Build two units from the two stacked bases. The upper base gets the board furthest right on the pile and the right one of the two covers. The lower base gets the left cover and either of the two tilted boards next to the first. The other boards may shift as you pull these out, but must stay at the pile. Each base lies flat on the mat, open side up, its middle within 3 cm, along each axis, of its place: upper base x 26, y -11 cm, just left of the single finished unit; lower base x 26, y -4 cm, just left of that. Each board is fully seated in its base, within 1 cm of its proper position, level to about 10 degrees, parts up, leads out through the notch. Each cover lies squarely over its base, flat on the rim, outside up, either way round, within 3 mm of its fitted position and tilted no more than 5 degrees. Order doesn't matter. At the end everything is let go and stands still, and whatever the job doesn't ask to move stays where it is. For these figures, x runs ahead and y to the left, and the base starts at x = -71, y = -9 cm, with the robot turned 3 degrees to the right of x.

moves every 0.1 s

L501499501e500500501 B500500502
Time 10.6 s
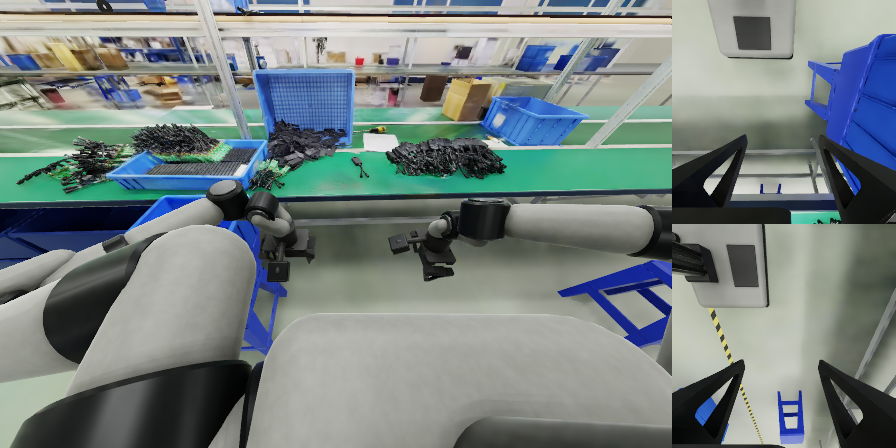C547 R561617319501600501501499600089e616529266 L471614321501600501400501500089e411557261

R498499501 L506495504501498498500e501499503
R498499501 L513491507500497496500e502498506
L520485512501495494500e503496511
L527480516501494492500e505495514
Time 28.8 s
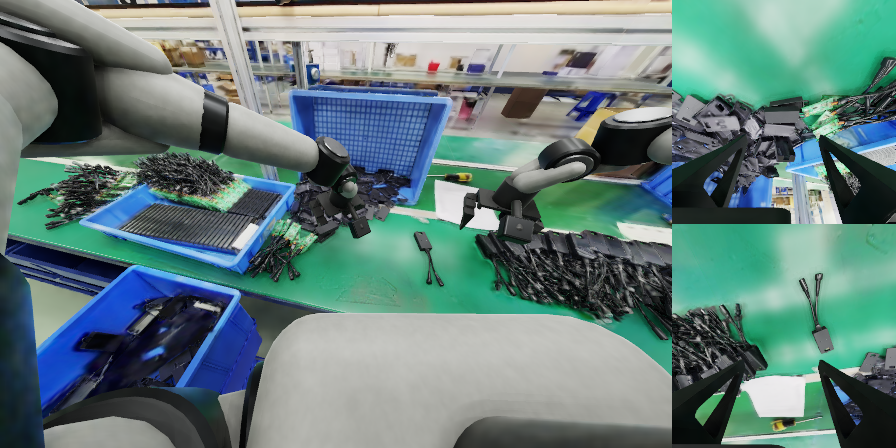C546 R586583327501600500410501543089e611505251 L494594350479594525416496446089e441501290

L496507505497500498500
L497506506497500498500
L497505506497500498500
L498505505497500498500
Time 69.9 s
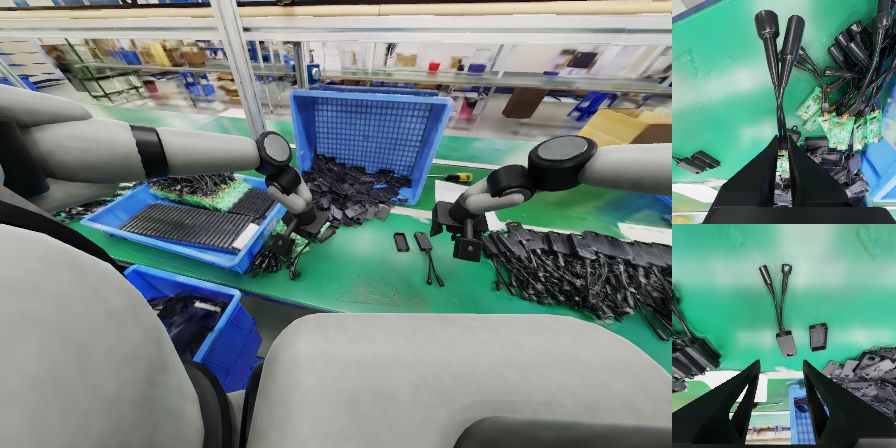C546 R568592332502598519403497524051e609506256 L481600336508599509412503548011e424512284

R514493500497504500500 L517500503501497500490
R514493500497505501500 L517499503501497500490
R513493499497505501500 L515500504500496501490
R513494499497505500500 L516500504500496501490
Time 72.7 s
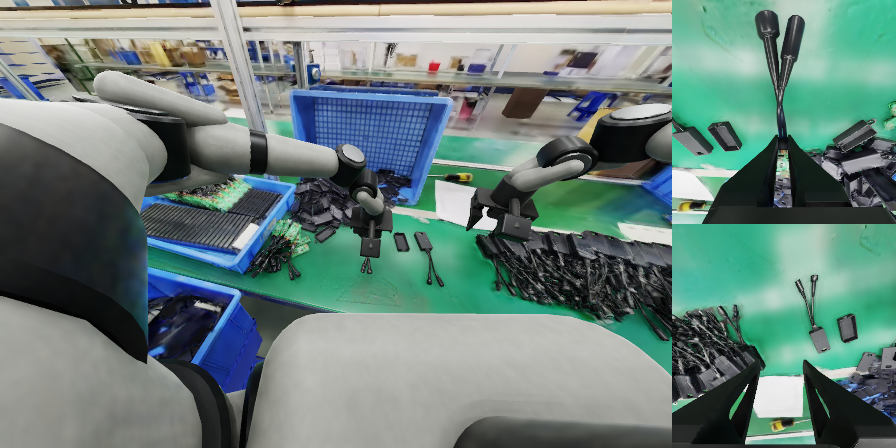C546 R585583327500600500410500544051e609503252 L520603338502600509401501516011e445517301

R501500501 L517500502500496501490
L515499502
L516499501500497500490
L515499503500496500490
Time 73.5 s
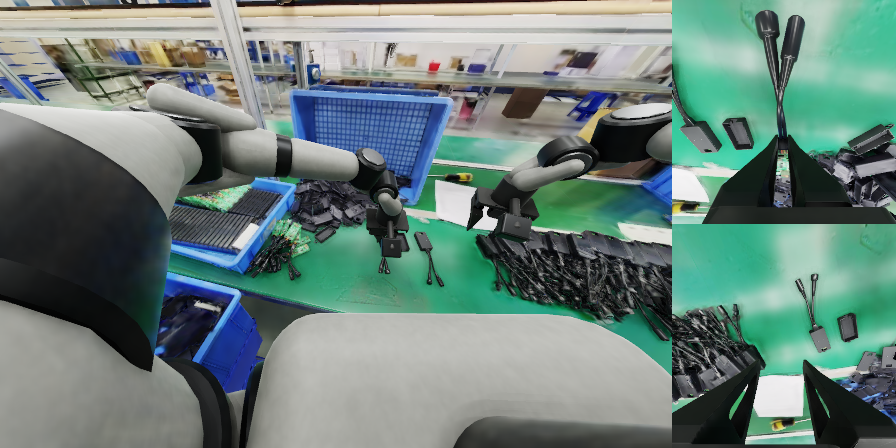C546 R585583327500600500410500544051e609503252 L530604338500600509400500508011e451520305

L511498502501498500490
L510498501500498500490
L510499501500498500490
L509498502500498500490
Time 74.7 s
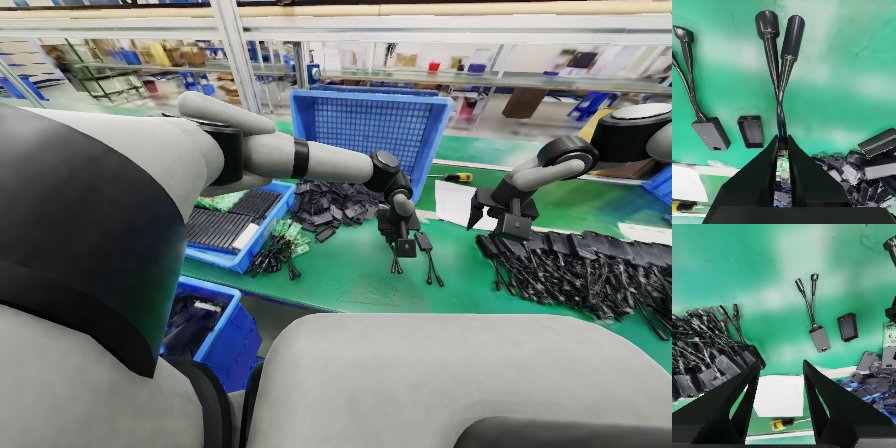C546 R585583327500600500410500544051e609503252 L536605339499600509400499502011e456522307

L508498502
L508498501
L507498501500498499490
L505498501
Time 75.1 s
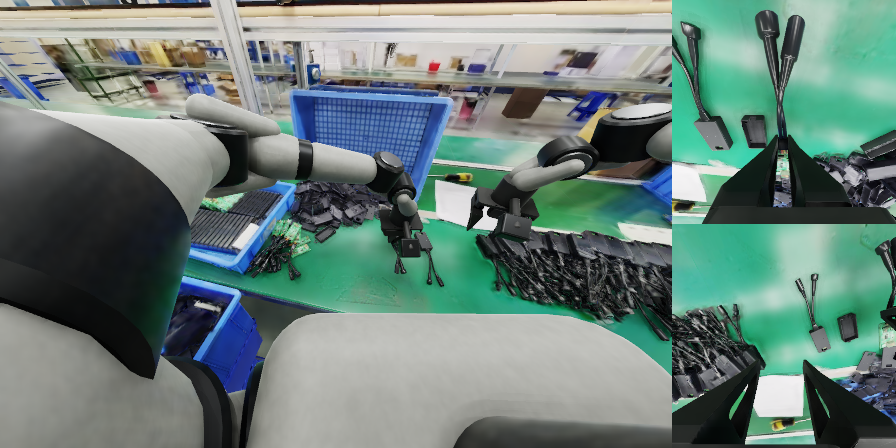C546 R585583327500600500410500544051e609503252 L538605339499600508400499500011e458522308

L503497501
L503497501
L503497501
L503497501
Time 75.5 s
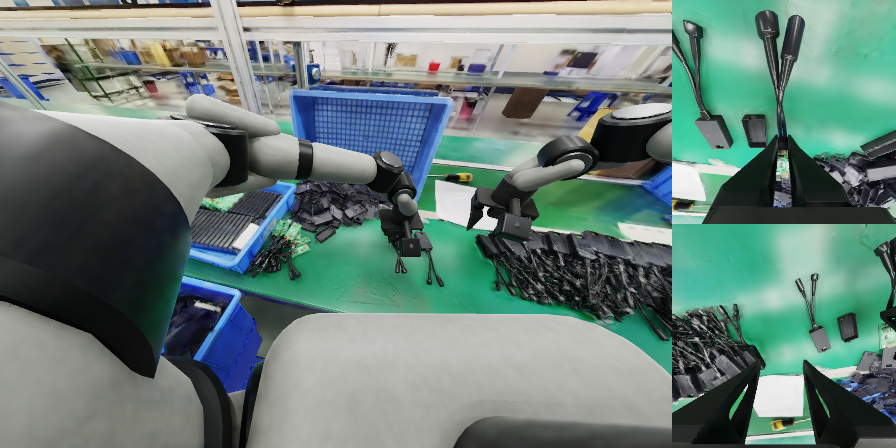C546 R585583327500600500410500544051e609503252 L538605339500600508400500500011e458522308

L502498500
hold
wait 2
L505500498498500497490
L510500495496500494490
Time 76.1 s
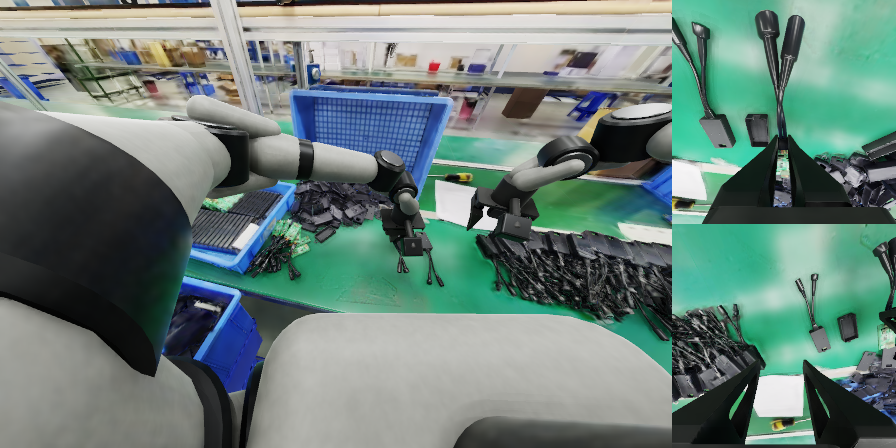C546 R585583327500600500410500544051e609503252 L539604338501600507400501499011e458523308

L513501493494499491490
L514503491493499489490
L513503491492500489490
L507502495495500493490
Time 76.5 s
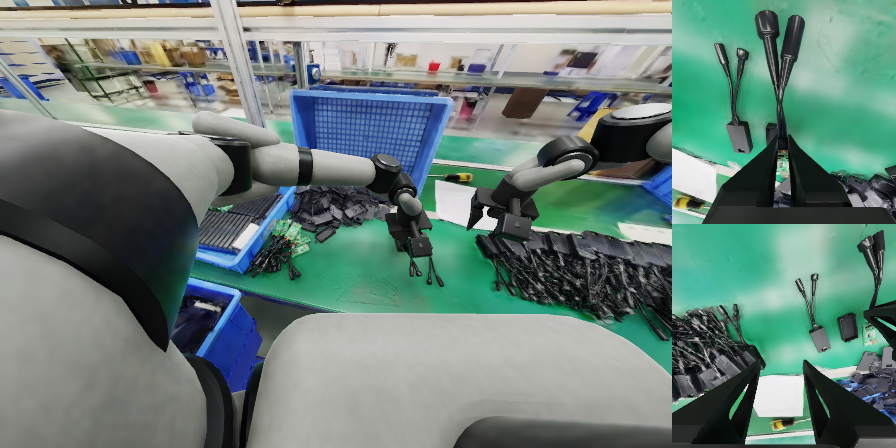C546 R585583327500600500410500544051e609503252 L545605335514599498401514498011e457527308

L506502497495499493490
L510501495494499491490
L512502493493499490490
L507503495495499493490
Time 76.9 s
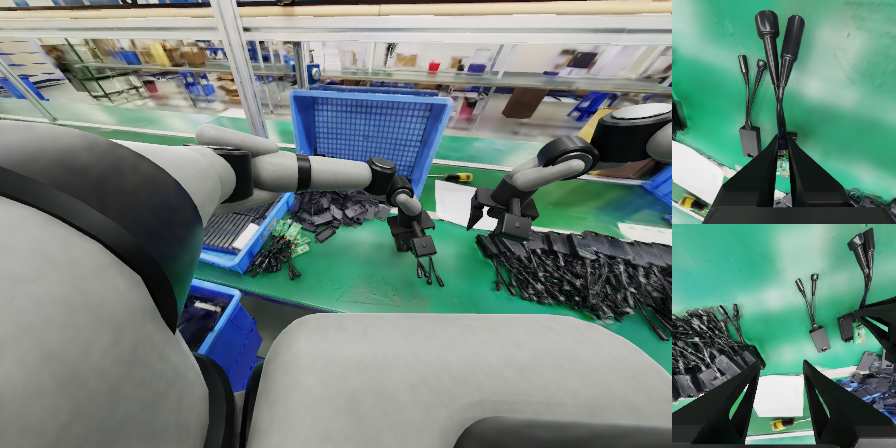C546 R585583327500600500410500544051e609503252 L550605332524597491403523495011e456531309

L507503496495499493490
L509503495494499491490
L506508499496499493490
L502512502498500497490
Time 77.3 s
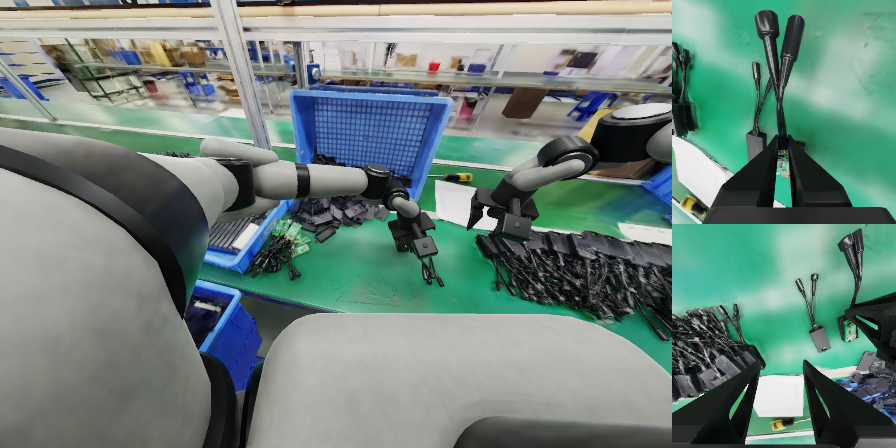C546 R585583327500600500410500544051e609503252 L552607332532594485405531491011e456535309

L500512505
L501509505
L502504506
L501501509502501498490
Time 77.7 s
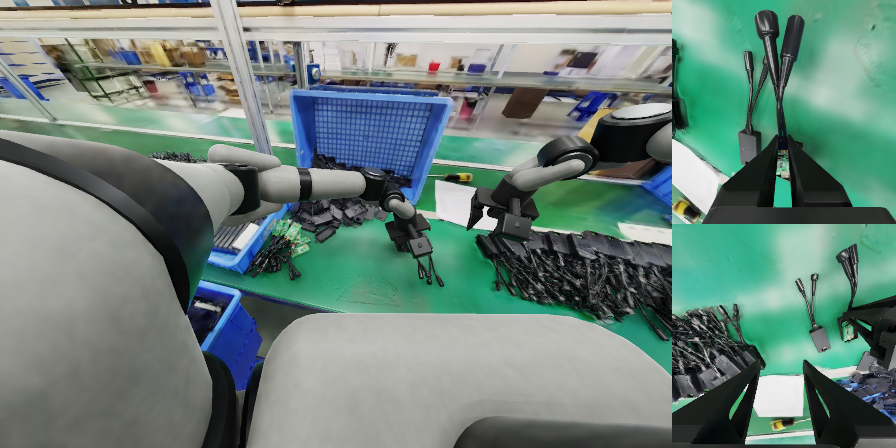C546 R585583327500600500410500544051e609503252 L552610334532594485405531491011e457537309

L500501507
L499502504501501500490
L499502506501501501490
L499501505
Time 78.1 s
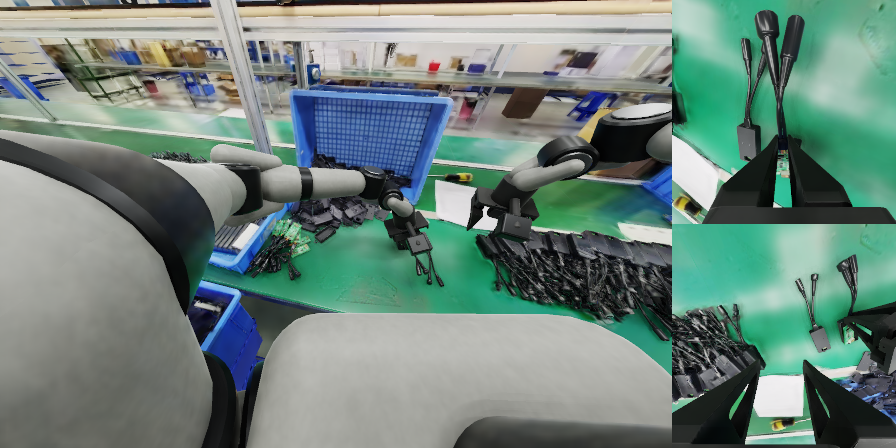C546 R585583327500600500410500544051e609503252 L552610337532594487405531491011e458537309

L496502501501502504490
L494502499502502507490
L493503499502502507490
L494504499502503510490
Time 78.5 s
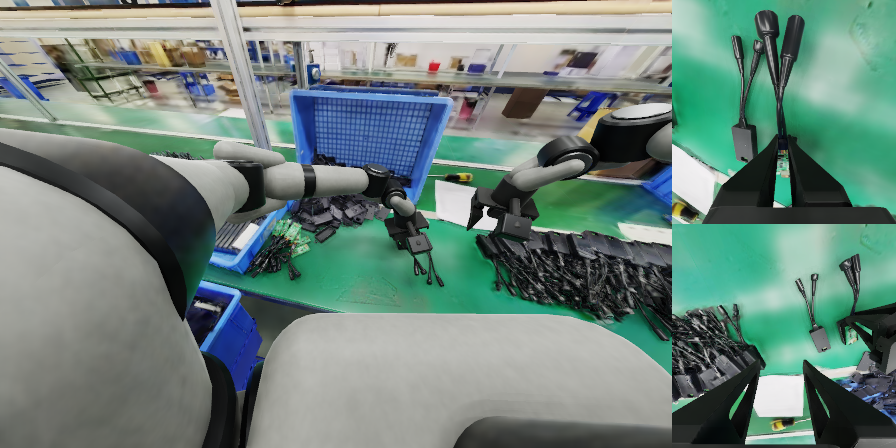C546 R585583327500600500410500544051e609503252 L550611337524596488403524494011e460536310

L495505498502504515490
L498505498503504515490
L500505498504503513490
L498506499504502512490
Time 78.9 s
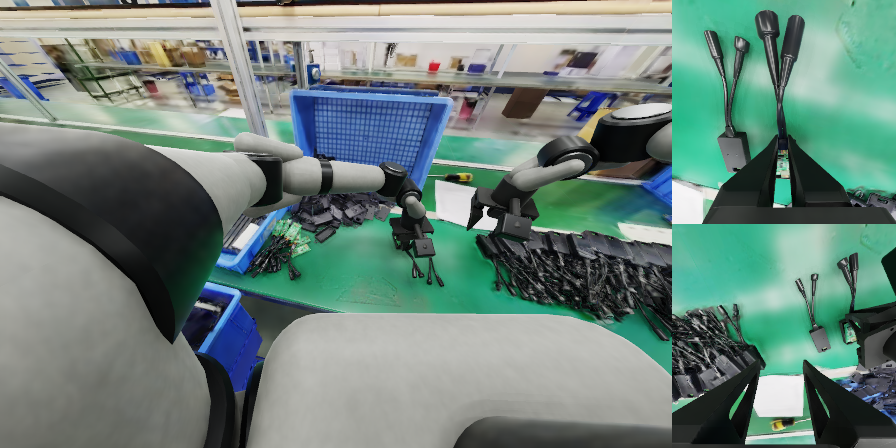C546 R585583327500600500410500544051e609503252 L549612336505599491400505498011e466533311

L498506500505502508490
L499506501507501504490
L497507501508501502490
L499505500506501501490
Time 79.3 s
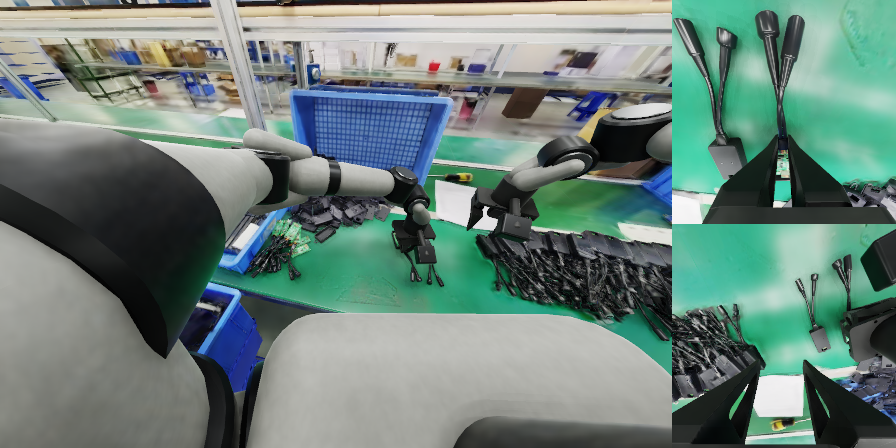C546 R585583327500600500410500544051e609503252 L549615336499600499400499499011e469532310

L499505501506501500490
L499506502507500500490
L499506499506501500490
L498503501504501500490
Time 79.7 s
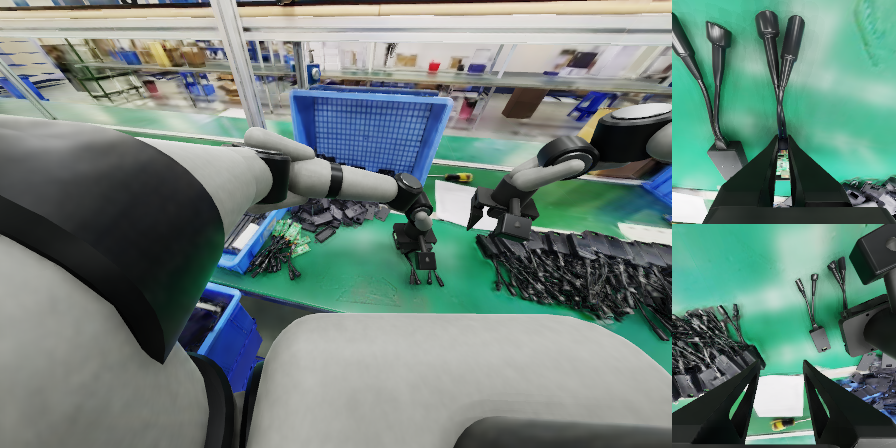C546 R585583327500600500410500544051e609503252 L549616336499600506400499500011e469532310

L498502501
L498501502
L497502502
L497502501
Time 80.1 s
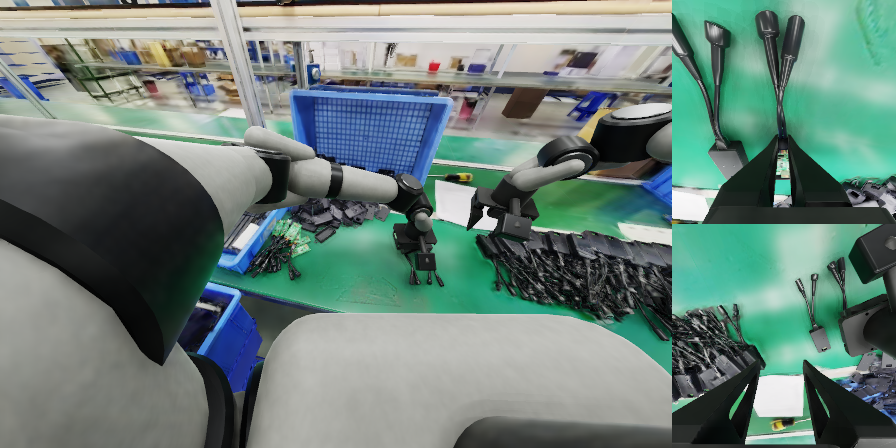C546 R585583327500600500410500544051e609503252 L549616336499600507400499500011e469531310

L497501501
hold
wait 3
L500500500500500500516
L501500500500500500516
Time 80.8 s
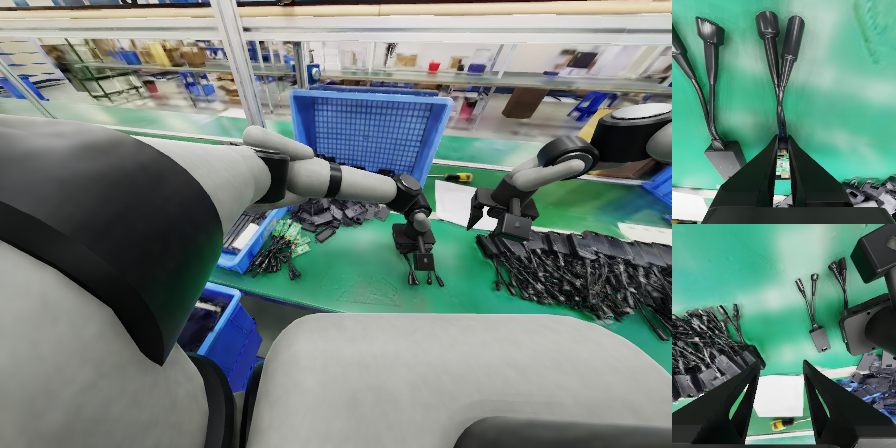C546 R585583327500600500410500544051e609503252 L549616337499600508400499500018e468531310

L501500500500500500514
hold
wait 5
L499494500
L500488500
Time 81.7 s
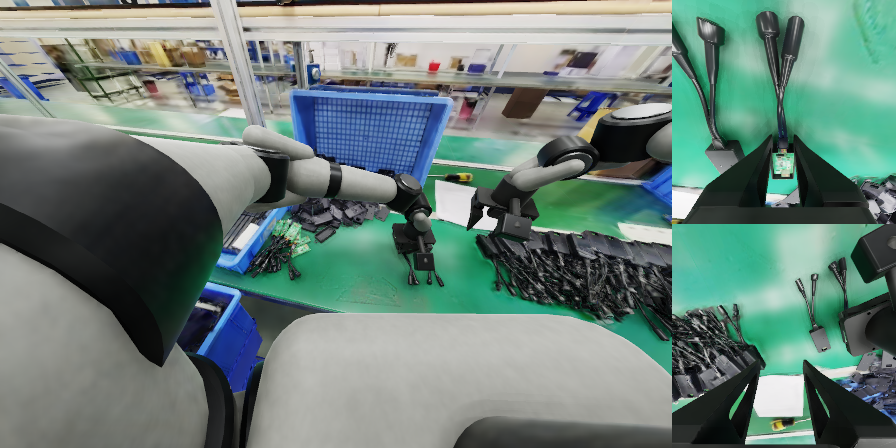C546 R585583327500600500410500544051e609503252 L549616337499600508400499501026e468531310

L500484500
L499484501
L497484501
L496484501
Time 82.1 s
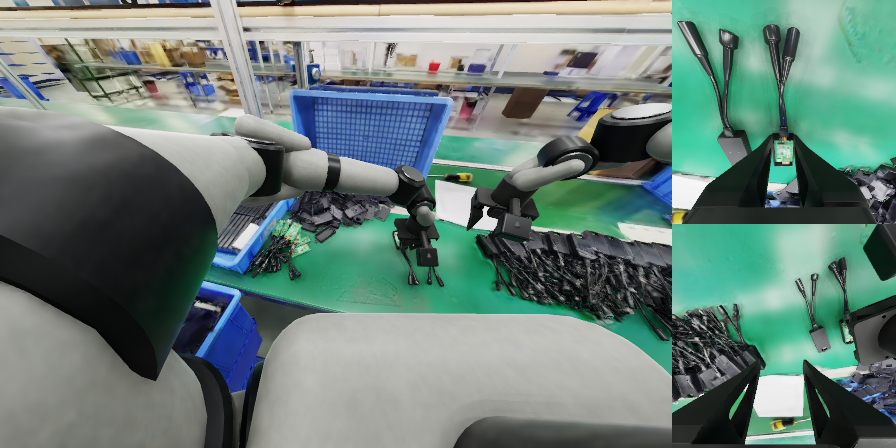C546 R585583327500600500410500544051e609503252 L549610336499600508400499501026e467527310

L495482501
L495482501
L495483501
L495483500
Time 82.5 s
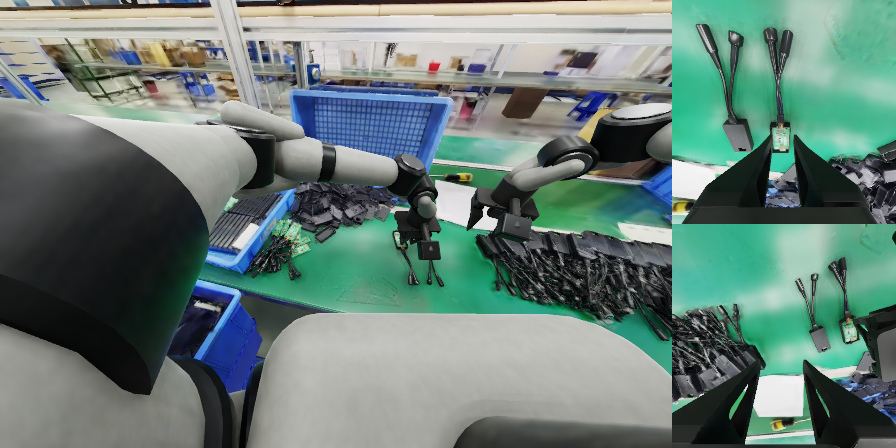C546 R585583327500600500410500544051e609503252 L548604337499600508400499500026e465524309

L496485499
R497500501500499500462 L491489499499502501508
R494500501501498500462 L487493499499502501508
R492501501501497500475 L483495499499501501505
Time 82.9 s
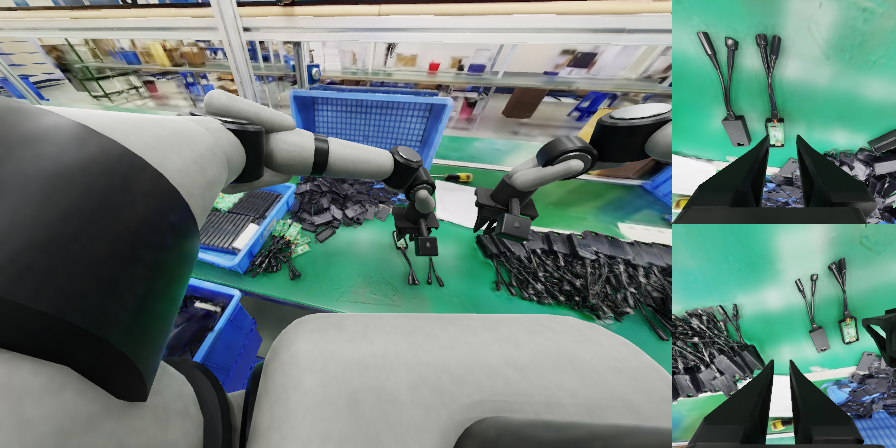C546 R584583327500600500410500543014e609503252 L544601337499600508400499501033e462521308

R491501501501496500495 L483495499
R490501502501497500500 L484495498499502500500
R490501502501497500500 L484496498
R490501502501496500500 L484496498499502500500
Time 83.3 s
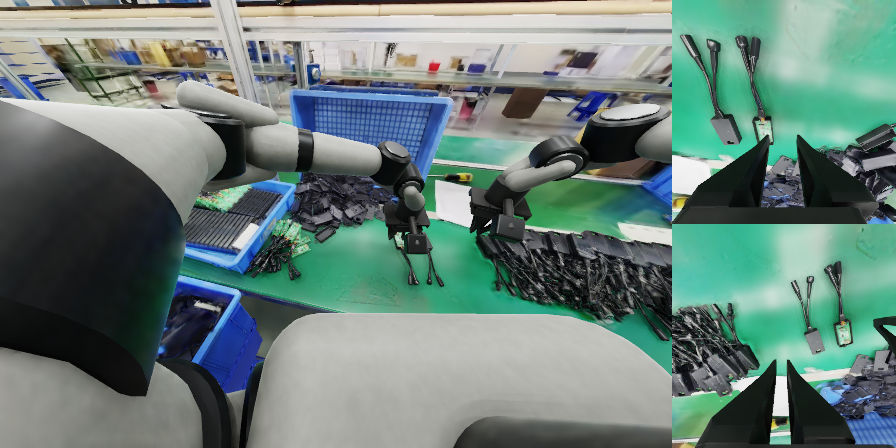C546 R582583328500600501408500540012e609503253 L538599337499600508400499503033e457519307

R492501501500497500500 L486497498
R489501501501496500500 L486498498
R486501502501495500500 L486498497499502499500
R484501502501494500500 L484498496
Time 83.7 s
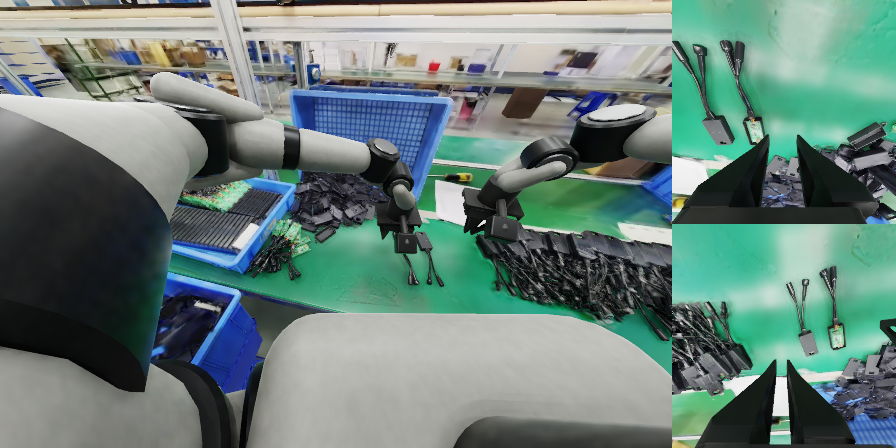C546 R578583328500600502406500535012e609504254 L533598336499600507400499505033e453517305

R485501503501495501500 L483498498499502500500
R485502503502495501500 L484498498
R485502503502494500500 L484498498
R484503501501494500500 L484498497500502500500
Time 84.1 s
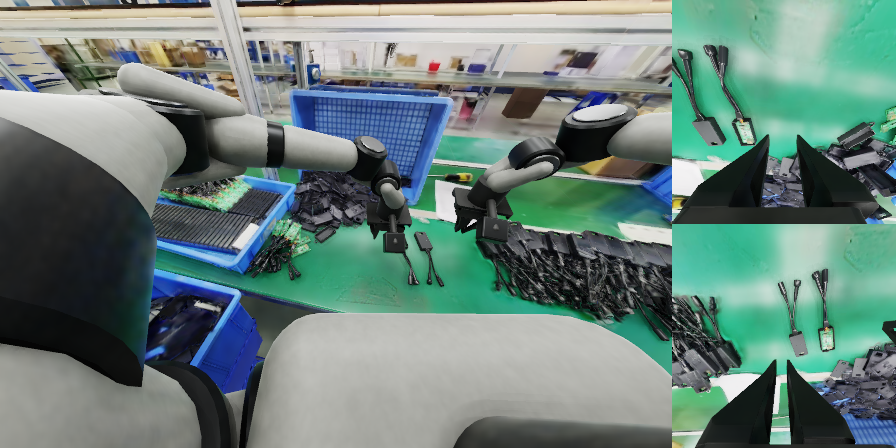C546 R573584330500600504404499529012e609504257 L527598336500600506400499506033e449516303

R486502501501495500500 L485498497
R486502502501495500500 L486498498499502500500
R485502503501495501500 L485497498
R483503502501494501500 L484498498499502500500
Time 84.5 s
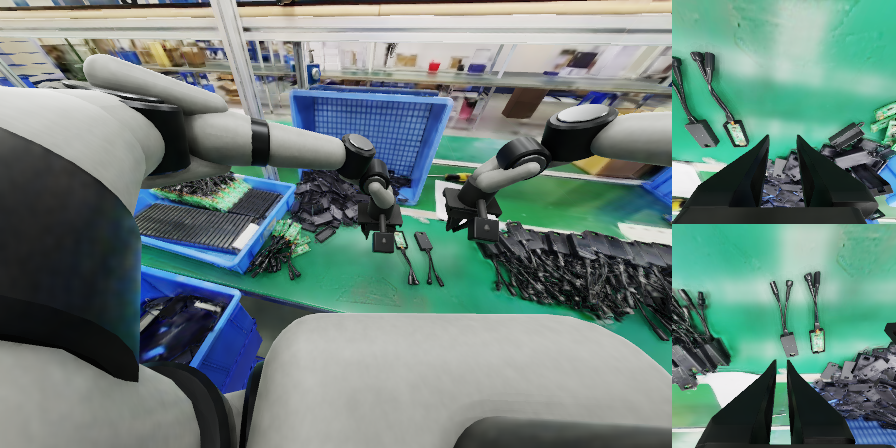C546 R568584331499600505403498523012e609505259 L522597335500600506400499508033e445514301

R483503501501494500500 L484498498
R482503501501494500500 L484498498500502501500
R483502502501494501500 L484497498
R484503502501494501500 L484497498500502500500
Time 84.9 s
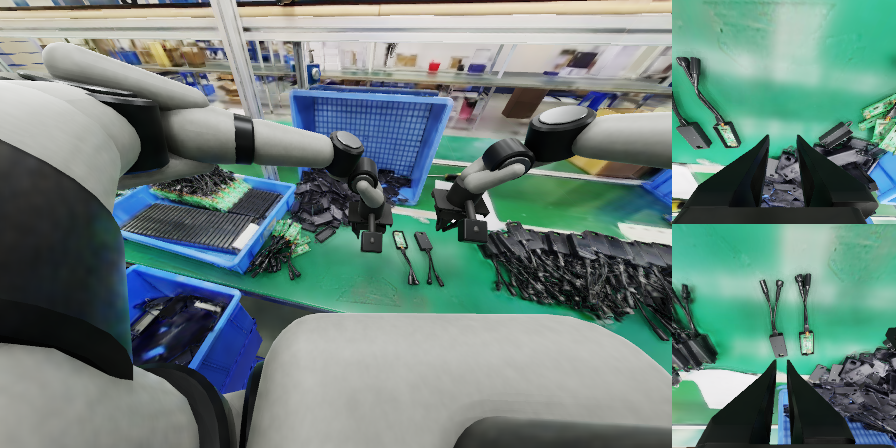C546 R562585332499600506401498516012e608506262 L516596335499600506401499510033e441512298

R485503502501495500500 L486498498
R484503501501494500500 L485499498499502500500
R484502501501494500500 L485498497
R484502501501494500500 L484498497499502500500
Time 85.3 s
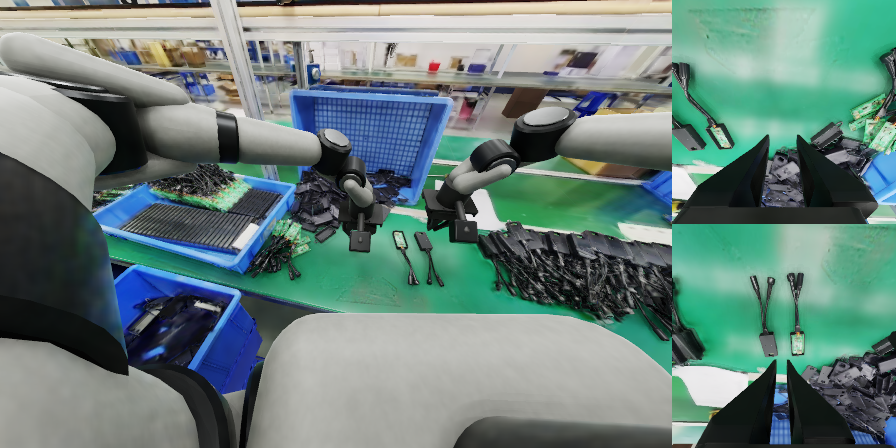C546 R557586333498600508401497510012e607507266 L511596334500600505401499512033e438511295

R483503501501494501500 L483498498
R483503502501493501500 L484498498500502500500
R483503501501494500500 L484498497
R483502501501494500500 L484497497499502500500
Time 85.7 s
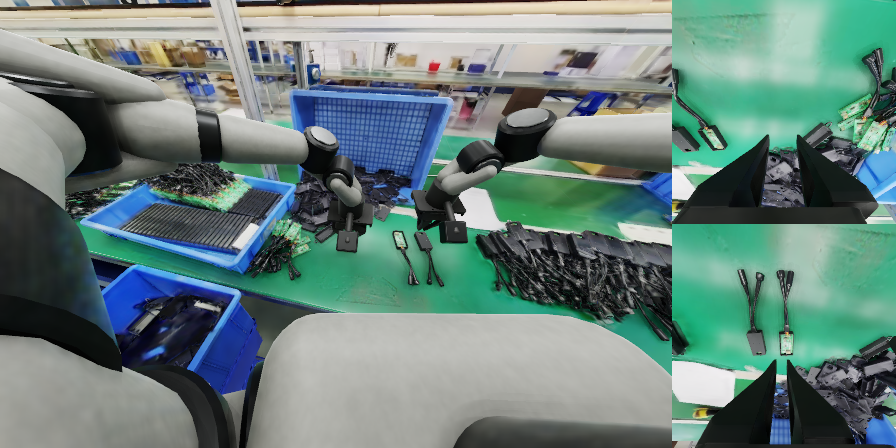C546 R551586334497600509400497502012e606509269 L505595334500600505401499514033e435509292

R485502501501494500500 L485498498
R486502501501494500500 L486498499500502500500
R485503501501494500500 L485498498
R484503501501494500500 L483498497499502501500
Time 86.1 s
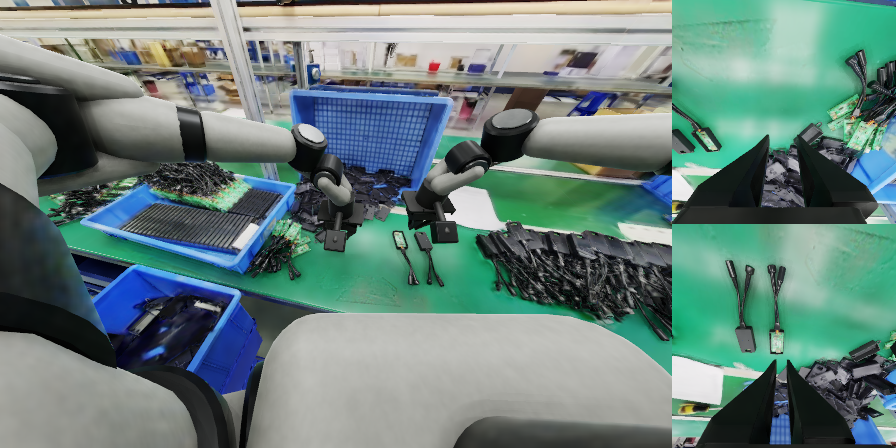C546 R546587335496599510400497496012e605510273 L499594333500600504401499516033e432508289

R483503501501494501500 L484498497
R484502501501494501500 L484497498500502500500
R484502501501494500500 L483497498
R484502502501494500500 L483498497499502500500
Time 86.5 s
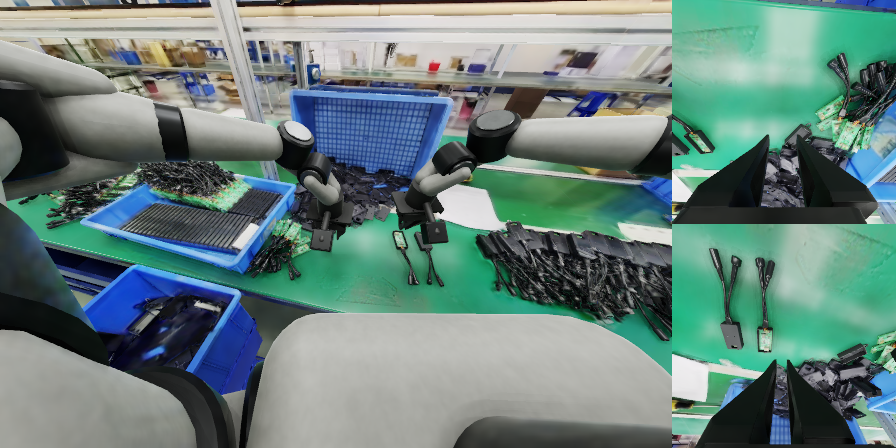C546 R540587336495599512401496488012e604512277 L493593333500600504402499518033e429507286

R486503501501494500500 L487498497
R488503502501495500500 L487498498
R487503502501495500500 L485497499500501500500
R485503503501494500500 L483497498500502500500
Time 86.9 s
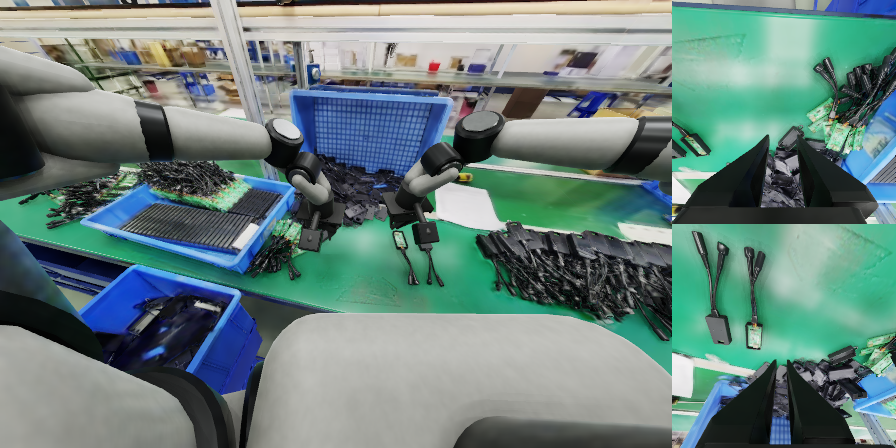C546 R535588337494599513402496481012e602513281 L488593332500600504402499520033e427506284

R485503502501494500500 L483498498
R485503502501494500500 L484497498499502500500
R485503502501494500500 L485497498
R486503502501494500500 L485497499
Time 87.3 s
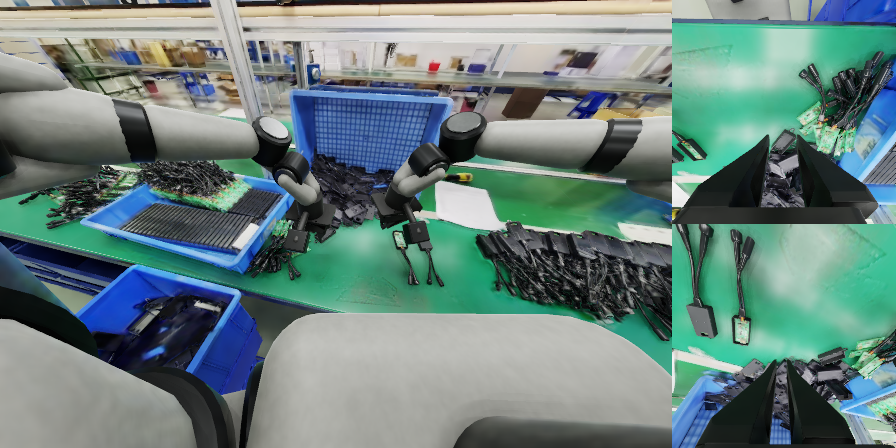C546 R529589338493599514404496474012e599515285 L482593331500600502403499522033e425506281

R488503502501495500500 L485497500500501500500
R487502502501495500500 L485496500
R486502502501495500500 L485496500500502500500
R485503502501495500500 L484496500
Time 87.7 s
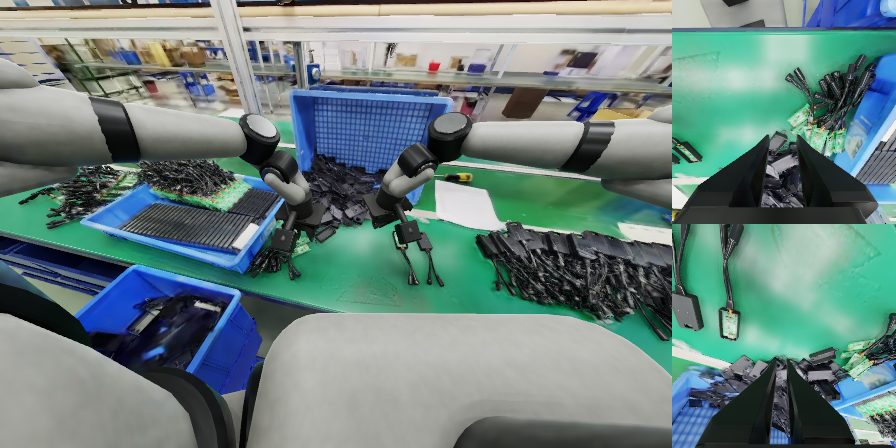C546 R524589338491599514405496468012e597517288 L476592330500600502403499525033e423505278

R485503502501494500500 L484496500
R486503502501494500500 L484496500500501500500
R485502503502494501500 L483496500
R485503503502495501500 L484496500500502500500
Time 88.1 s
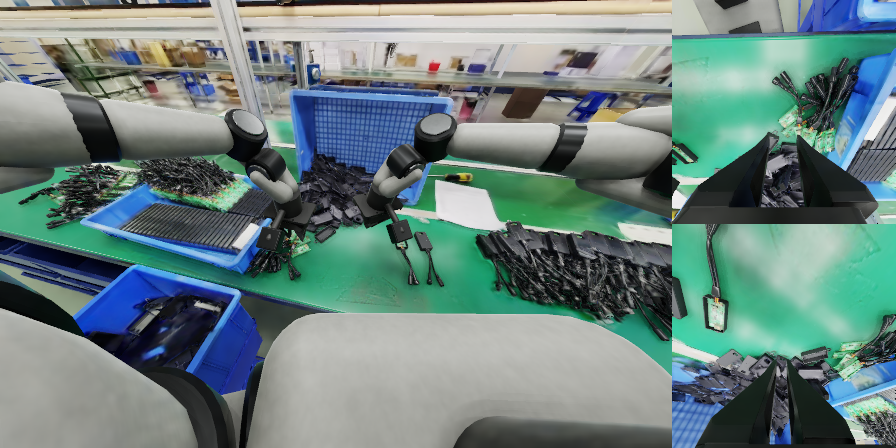C546 R518590340490598516408497461012e594519292 L470591330499600502404499526033e422505275

R487503501501495500500 L486497500
R487503501500495500500 L486498500
R486502502501495500500 L485498499499501499500
R485502503501495500500 L483497499
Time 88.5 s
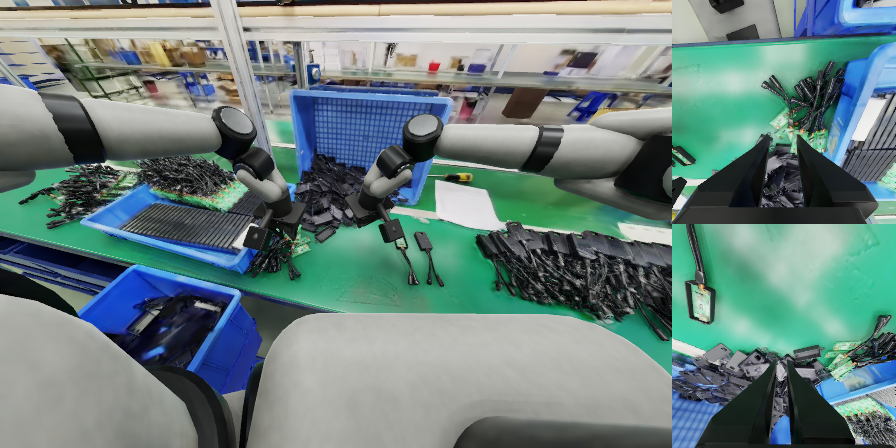C546 R513591341489598516411498455012e591521295 L465590330500600502404499528033e420505273

R484503501501494500500 L483497499499501500500
R485503502501494501500 L484497498
R484503501501494501500 L484497499500501500500
R485503502501494500500 L484497499500502500500
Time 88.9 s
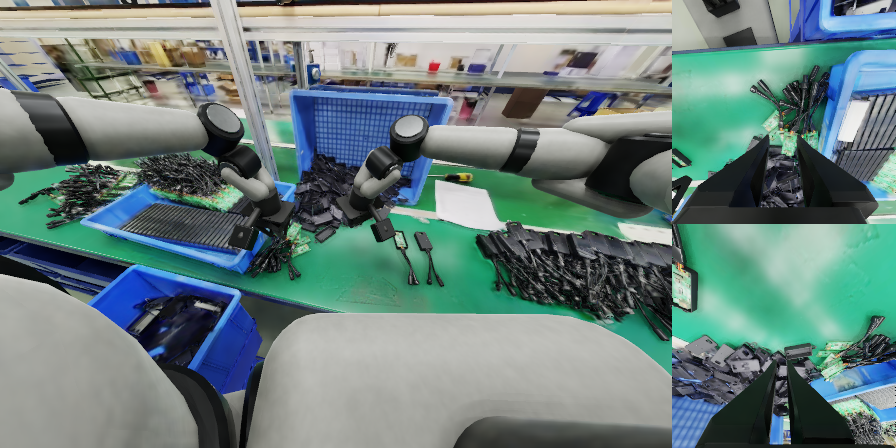C546 R508591342488598517414498448012e587524299 L459589330500600502405499530033e419505271

R486502501501495500500 L486498498
R485501501501495501500 L488498497
R485502502501495501500 L487498497499501500500
R484503502501494500500 L486497498
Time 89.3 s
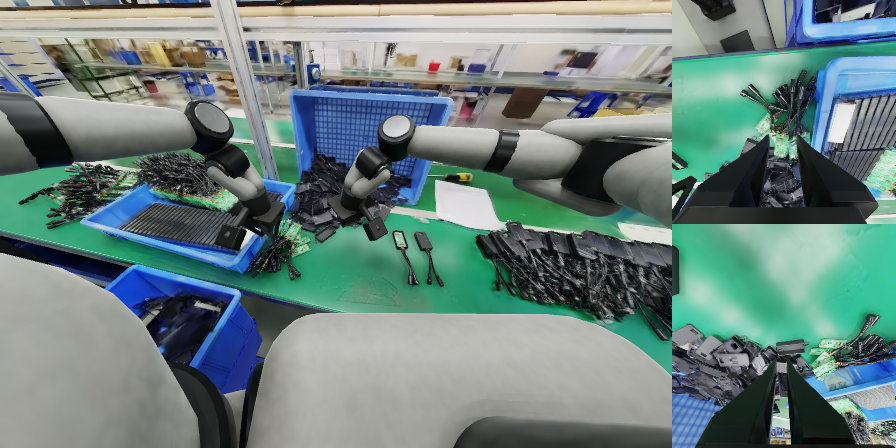C546 R502592343486597518418499443012e583526301 L454589330499600501405499531033e417505269

R484503501501494500500 L486498498499502499500
R483502501501494501500 L486498498
R484502502501494501500 L487498497
R484503501500494500500 L487498496499501500500
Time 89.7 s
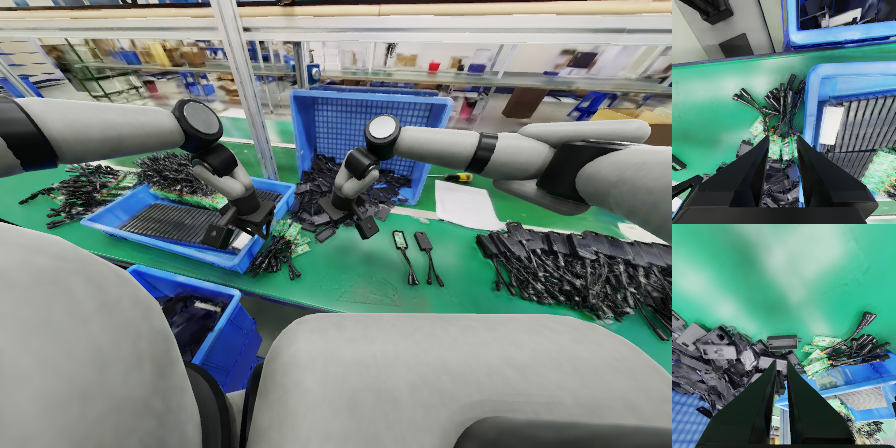C546 R496593344485597518423500436012e578528304 L448588329500600501406500533033e416506267

R487503500500496500500 L490498498
R488504501501496501500 L492498498499501500500
R489507502501496501500 L494499498
R490509502500497500500 L493498498
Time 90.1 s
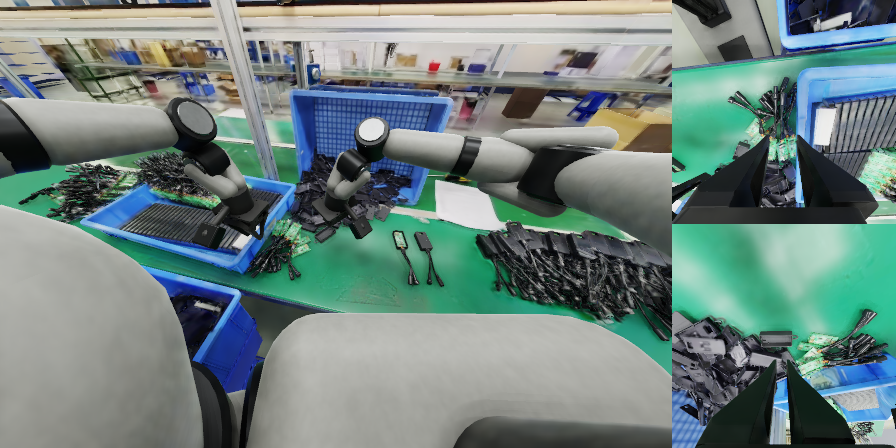C546 R492594345483597519426500433012e574530306 L445588329500600501406500534033e415506266

R490509500500497500500 L493498498500501500500
R490507501500497500500 L494498498
R491506500500497501500 L495499498e503495499
R492505501 L496499498e503495499
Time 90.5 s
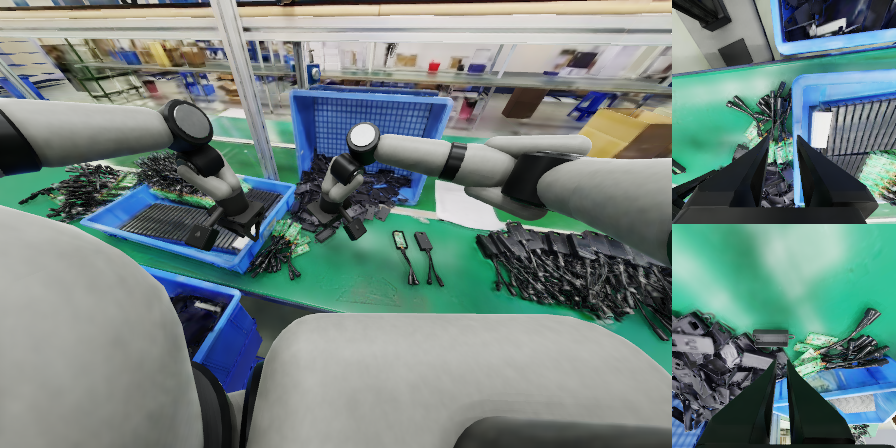C546 R489597346483597519428501430012e571533307 L442588327500600499406500534033e415505265

R493505500500497500500 L495498500500501501500
R494505500 L498496504
R494504500 L498497501
R496505500 L499498500
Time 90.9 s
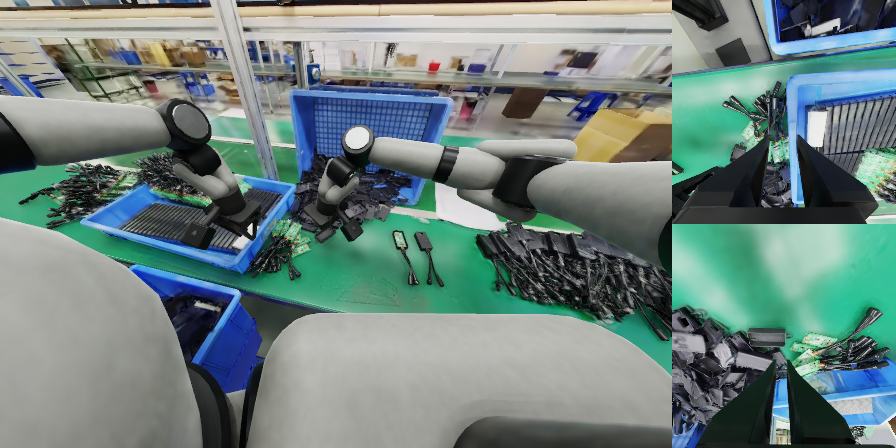C546 R487598346482597519430501429012e569535308 L441587328499600500406499535033e415505264

R497506501
R498506501
R499506500
R499505500
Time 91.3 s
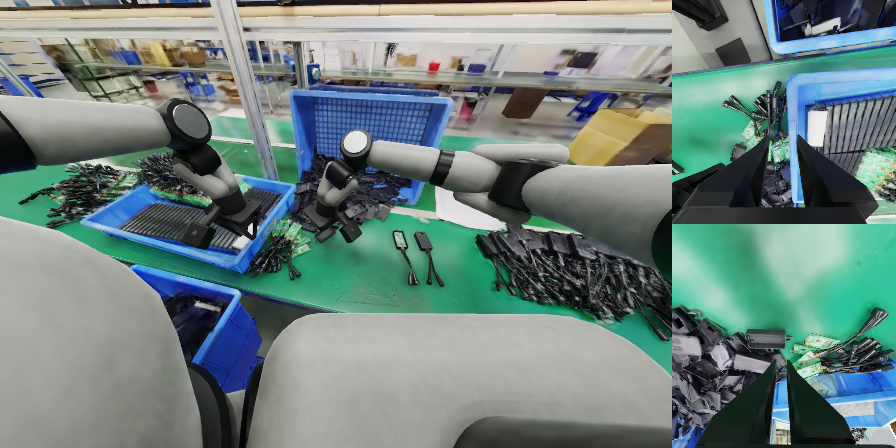C546 R486600347482597519430501429012e568536308 L442587328500600501406499535033e415505264

R498505500
R498505500 Le504495501
R498506500 Le505494501
R499506500 L500499502
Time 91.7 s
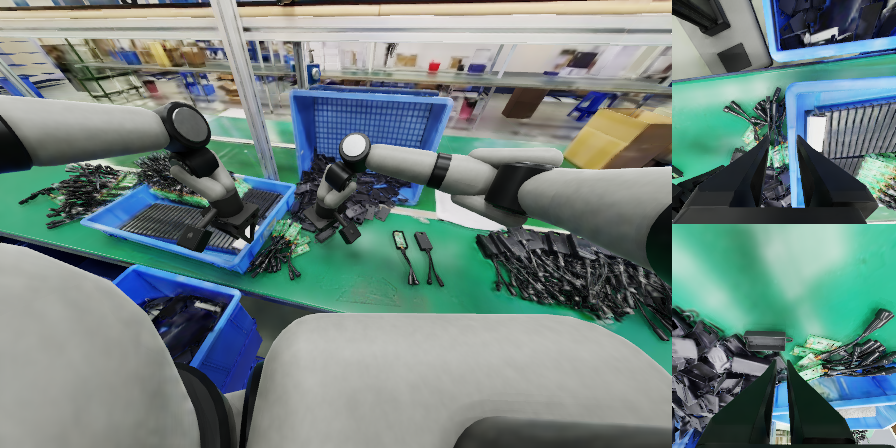C546 R486602347482597519430501429012e568538308 L440588327499600499406500535033e416504264

R498506500 L504498505
R499504500 L501500502
R499502500
hold
